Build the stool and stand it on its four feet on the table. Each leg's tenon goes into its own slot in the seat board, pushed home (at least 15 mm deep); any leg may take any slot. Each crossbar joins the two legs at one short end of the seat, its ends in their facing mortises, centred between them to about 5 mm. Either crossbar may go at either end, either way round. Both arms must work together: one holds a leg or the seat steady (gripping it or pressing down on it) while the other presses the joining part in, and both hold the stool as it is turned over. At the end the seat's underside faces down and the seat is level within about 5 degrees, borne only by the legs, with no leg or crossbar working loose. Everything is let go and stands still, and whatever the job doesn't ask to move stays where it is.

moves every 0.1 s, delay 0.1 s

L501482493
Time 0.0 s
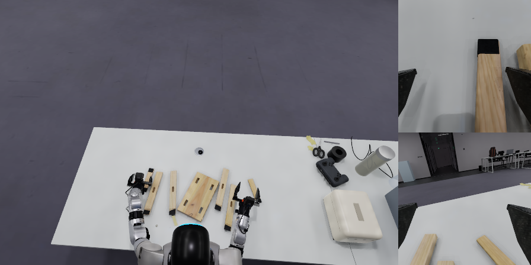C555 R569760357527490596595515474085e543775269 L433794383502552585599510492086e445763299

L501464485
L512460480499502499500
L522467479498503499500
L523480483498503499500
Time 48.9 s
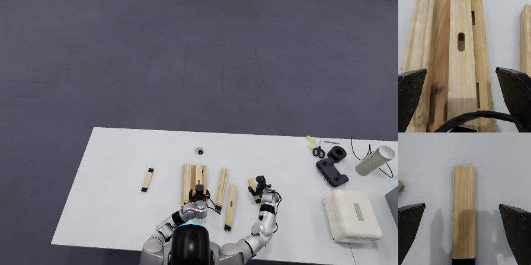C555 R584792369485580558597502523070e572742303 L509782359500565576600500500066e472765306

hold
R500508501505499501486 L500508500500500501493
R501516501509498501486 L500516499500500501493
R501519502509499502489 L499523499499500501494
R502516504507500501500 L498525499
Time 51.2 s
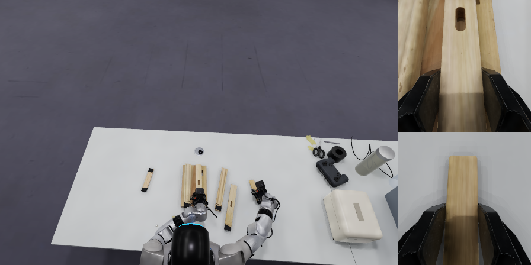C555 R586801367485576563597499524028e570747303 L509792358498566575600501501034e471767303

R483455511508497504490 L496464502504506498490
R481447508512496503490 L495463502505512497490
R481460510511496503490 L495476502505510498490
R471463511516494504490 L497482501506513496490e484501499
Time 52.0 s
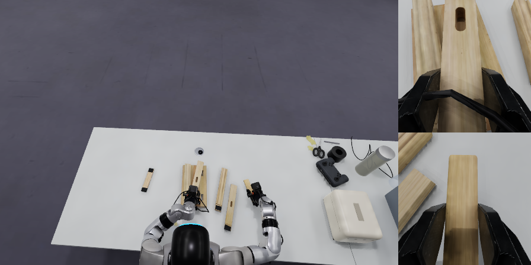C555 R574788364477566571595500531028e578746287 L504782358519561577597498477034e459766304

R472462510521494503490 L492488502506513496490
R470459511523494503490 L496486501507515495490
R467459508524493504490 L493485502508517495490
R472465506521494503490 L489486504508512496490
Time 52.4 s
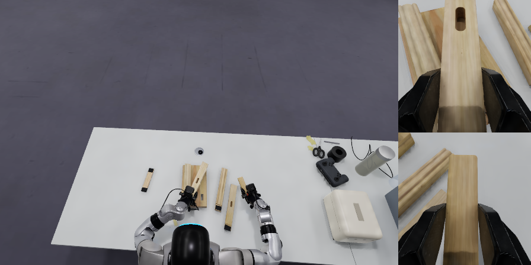C555 R565782364470553580593497537028e579748282 L501781357536557574591496459034e449763302

R472461506523494502490 L494484503508514494490
R469461504524494502490 L492483504508516494490
R473465503520494502490 L488485506508512496490
R472463503521494502490 L492483505509513495490
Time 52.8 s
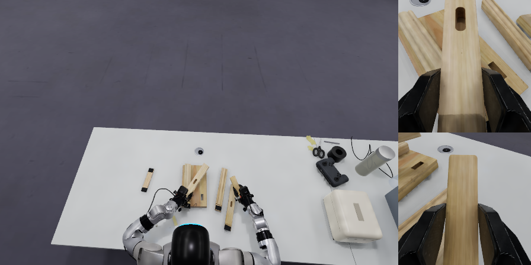C555 R555777363463536586590493542028e578751278 L497780357551553568582495443034e439759298

R470463502523493502490 L490484505509515494490
R474468501520494502490 L488485507509511497490
R472468499521494502490 L489483507509513496490
R469468497522494502490 L488483506509516495490
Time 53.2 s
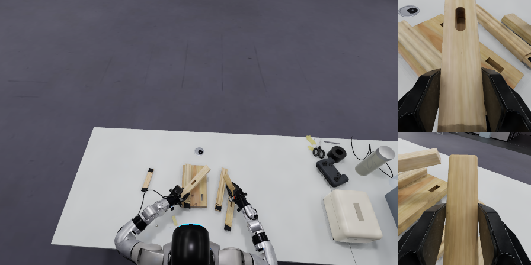C555 R546770362457519588588487546028e575755276 L495779356565547560570494429034e433755295

R473471498519494502490 L485486508508511497490
R472470497519494502490 L487485507509512496490
R468468496521493502490 L486484505510515495490
R473470496519494503490 L485486507509511497490
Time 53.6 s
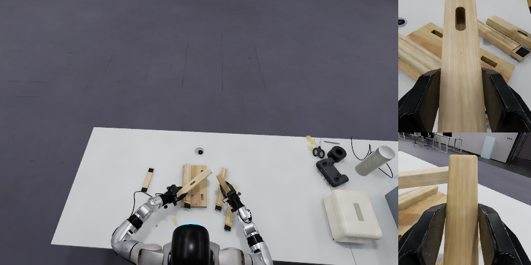C555 R536765361451503587586481548028e572759276 L491778356577540549556494417034e431753294

R472469495520493502490 L490487507507505498490
R469469494522493503490 L495488507505501499490
R474473495518495502490 L496487508505499499490
R474474494519494502490 L497488508505499500490
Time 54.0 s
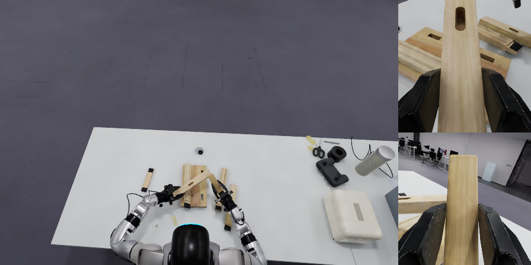C555 R526759360445485582583475550028e568764278 L489777355582537544549495413034e430752294

R470471493521493502490 L497487508505499500490
R474473494518494503490 L498490506504499500490
R473475492518494502490 L499493504
R470473491520493503490 L500496502
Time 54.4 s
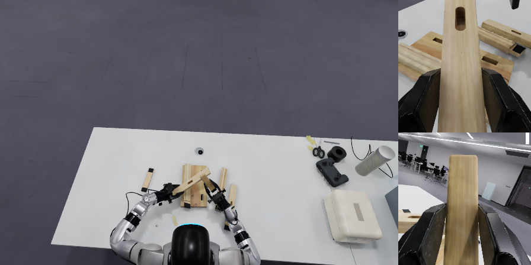C555 R517753358441471575580467550028e563767282 L488775357581536546549498413034e430752294

R474475492518494503490 L500498501
R474477491518494503490
R470475490520493503490
R474476491517494503490
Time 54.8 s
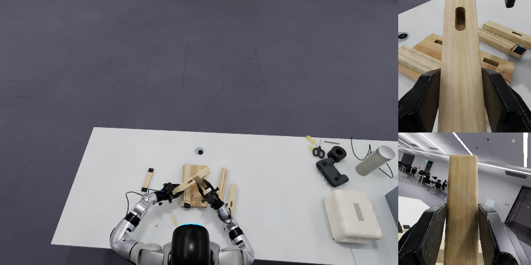C555 R507748357437457565578460549028e557769286 L488774357581535546550499413034e430752294

R474478490518494503490
R473477490518493503490
R474478490517493503490
R478486491514495503490
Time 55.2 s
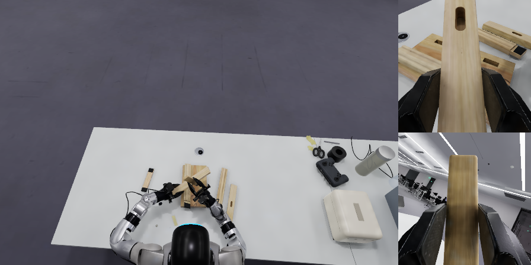C555 R498743355434446552575453547028e550770293 L488774357581535546550499413034e430752294

R480489493513496503490
R479490493512495503490
R488491494508496502490
R492495495505497502490
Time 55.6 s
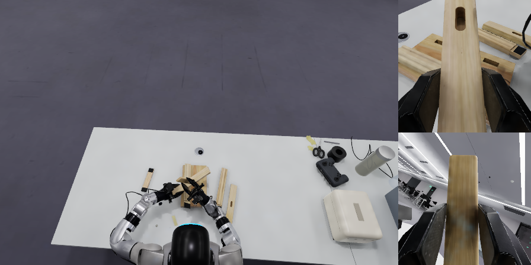C555 R490742354433440543574449544028e544769298 L488774357581535546550499413034e430752294

R494495497505498503490
R494496498505498503490
R494496498504498502490
R495496498504499502490
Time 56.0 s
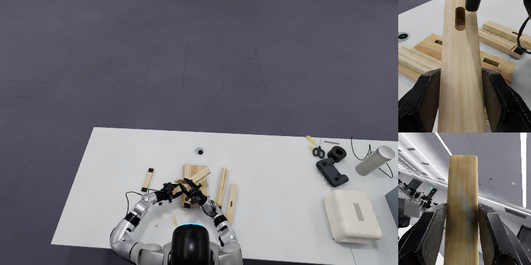C555 R488745354432440542573448544028e542768300 L488774357581535546550499413034e430752294

R495495498504499503490
R495494498504498503490
R497492497504498503490
R498490497504498503490
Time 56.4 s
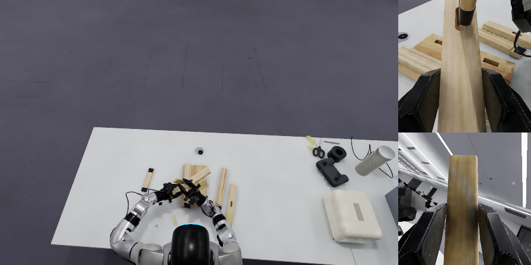C555 R487747355432440542573448543028e540768301 L488774357581535546550499413034e430752294

R499488496504498503490
R499488496503498503490
R499487496503498503490
R500487496503498504490
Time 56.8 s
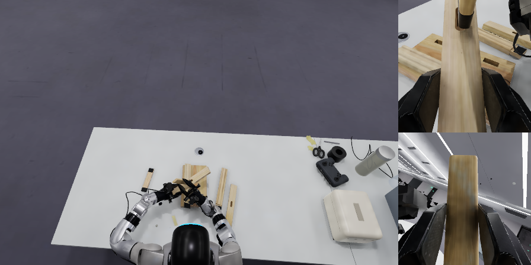C555 R487747355432440542573447543028e540767301 L488774357581535546550499413034e430752294

R500490497503499503490
R500493498502499502490
R500497499
hold
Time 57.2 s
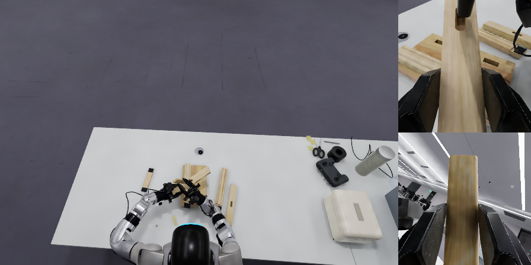C555 R487744354433437540574448543028e539767302 L488774357581535546550499413034e430752294

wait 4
R501503504
R503507508499501500490
R505511511
R506514511497502499490
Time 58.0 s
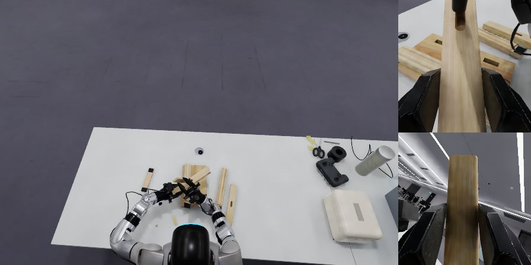C555 R488745356434436539575449543028e538765304 L488774357581535546550499413034e430752294

R505514508
R505513505
R504511502
R504510501
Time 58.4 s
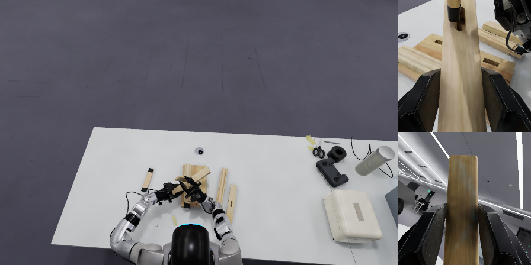C555 R489748358434437541575449543028e537763308 L488774357581535546550499413034e430752294

R503508498
R502506497
R502505496
R504503498
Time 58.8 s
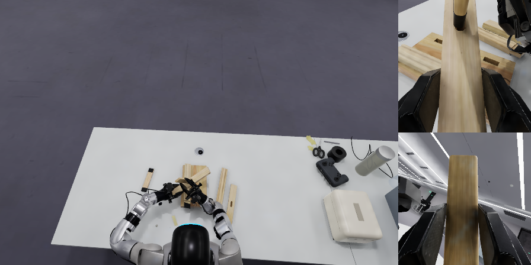C555 R489749357434437540575450544028e537762308 L488775357581536546549499413034e430752294

R501502499
R499503500499501499490
R496505500498501499490
R495506500497501498490
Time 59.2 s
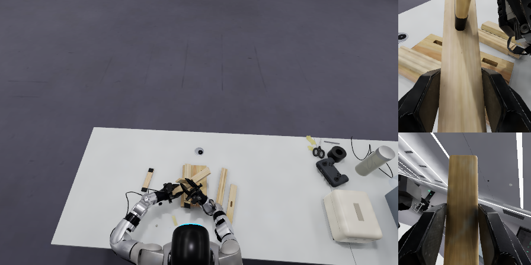C555 R490749356434437541575450543028e538764306 L488774357582535545549499413034e430752294

R494506500497501498490
R494506500497501498490
R496506502497501497490
R498506504496502497490
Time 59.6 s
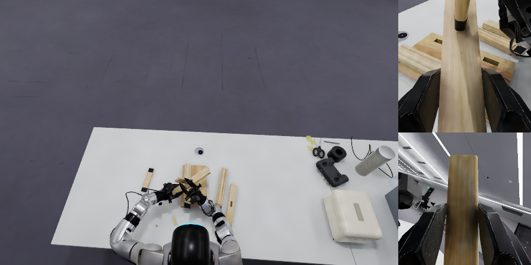C555 R489749357435439544576450542028e538766304 L488775357581536546549499413034e430752294

R499506506495502496490
R500506507495503496490 L501498499
R500505505496502497490 L501498499
R501505504497501498490e505499501 L501499499
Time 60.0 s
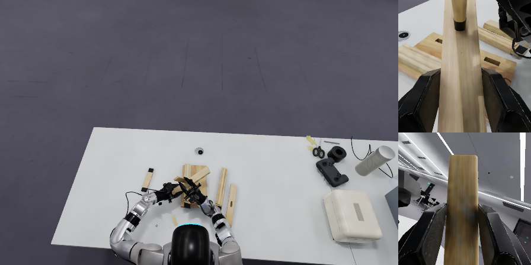C555 R488750358434442548575450543028e539767302 L488775358581536547550499413034e430752294

R501506503e505498502 L502499498
R501506502 L502500499
R502505502 L501500499
R500505502
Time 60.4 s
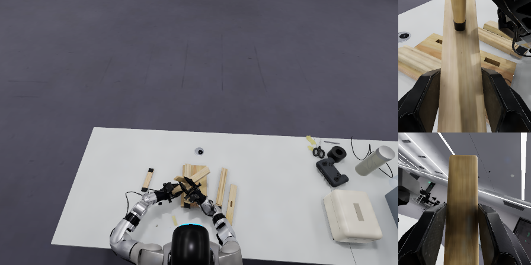C555 R488750359434443548575450543028e540767302 L488774358581536547550499413034e430751294

R500505501
R501505501
R501504501
R501503501
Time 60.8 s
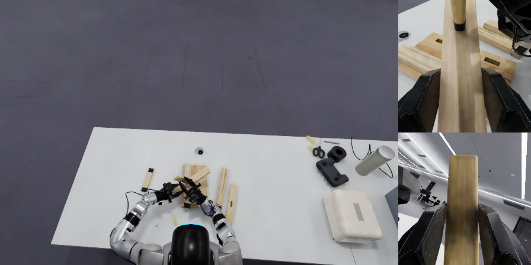C555 R488750359433443549575450544028e540767302 L488775358581536546550499413034e430751294

R501502501
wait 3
R502501501500500502490
R504501501500499503490
R506505502499500503490
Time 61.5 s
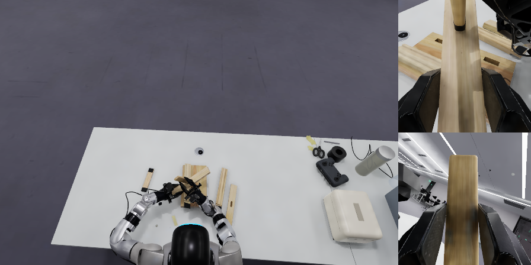C555 R489751359434443548575451544028e539766303 L488775357581536546550499413034e430751294

R507508503499500503490
R505508503
R505510504
R506510504498501501490
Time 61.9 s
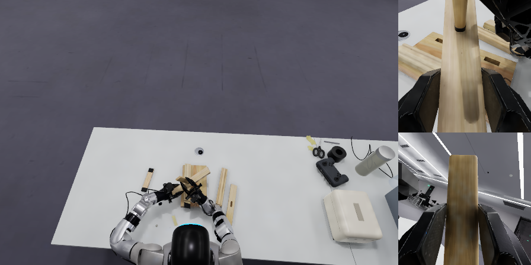C555 R490752359436440547576454545028e537763307 L488775357581536546550499413034e430752294

R506512505
R506511504
R504510505497502498490
R502510507496503497490
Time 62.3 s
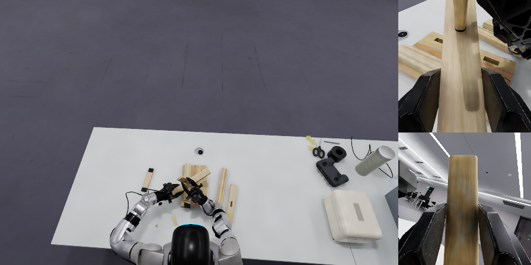C555 R491753359437439548577456546028e535760310 L488775357581536546550498413034e430752294

R501509508495504496490
R502509508496504497490
R502508507497504497490 L501498500
R503507506497503497490 L501498499
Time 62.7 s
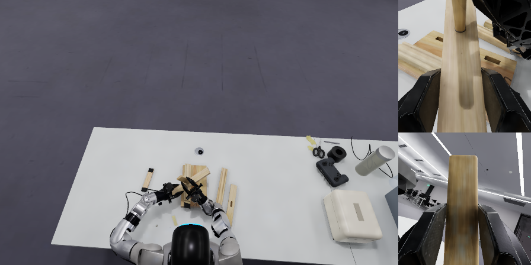C555 R491753360437441550577456546028e534760310 L488775358581537547550498414034e430752294

R502507506498503497490 L501498500
R503507505498503498490 L501498499
R503506505498503498490 L502498499
R503507505498503498490 L502498499
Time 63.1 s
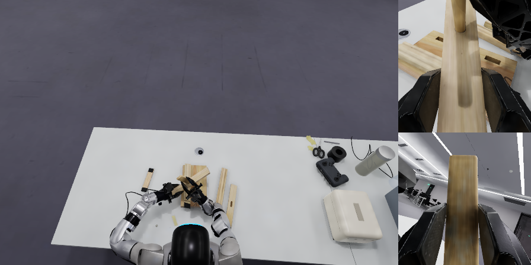C555 R490754360436441550577456547028e534760310 L488775358580537547551499414034e430752294

R503507505498503498490 L501498499
R503506505498503498490
R503507505498503498490
R503507505498503498490
R503507505498503497490
R503507505498503497490
R503507505498503497490
R502505503499503498490
R502503502500503498490
R502502501501503498490
R501501500502502497490
R501502501501502497490
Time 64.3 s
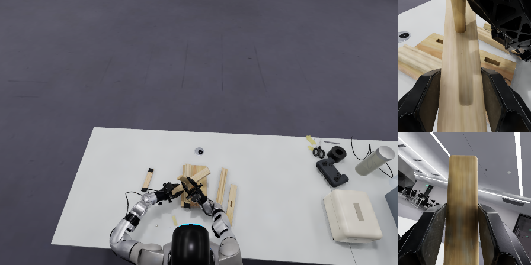C555 R491753360437440549578456545028e534760310 L488774358581536547550500413034e430751294

R500503502500502497490 L500502500
R500503503499502498490 L499503501
R500503503499502498490 L499503501
R500503503499502498490 L499503501
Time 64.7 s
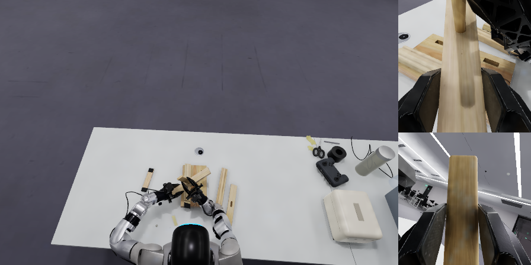C555 R491753360437439549578456544028e536762308 L488774357581535546550499413034e430751294

R501503503 L499502501
R501502503e499498502 L499502501
R501502502e499497503
R500502501e497497503
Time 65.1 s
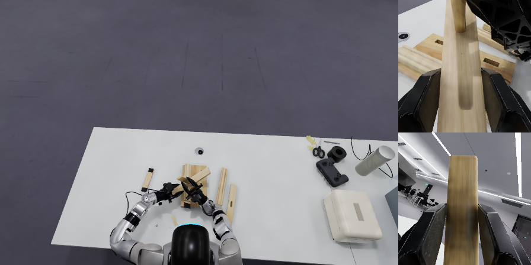C555 R491753360437441550577454544028e536762308 L488775357581535546550499413034e430752294

R501501502e496497503
R501501502e495497503
Re494497503
Re495497503
